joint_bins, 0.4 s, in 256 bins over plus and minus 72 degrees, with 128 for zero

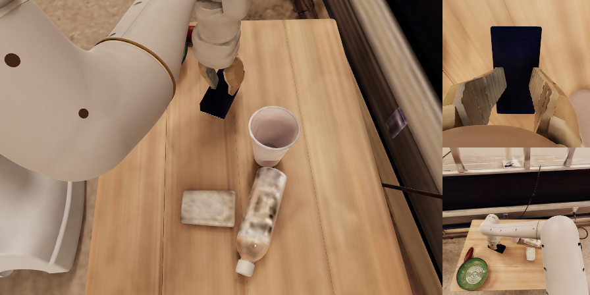R joints 4 54 64 79 -53 73 5, 578 107 69, 0 -1 -100, 89 -46 1, 57. Camera 535 -360 685, 4 45 -89, 100 -8 0

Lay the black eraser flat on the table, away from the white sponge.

148 138 119 100 128 134 122 19
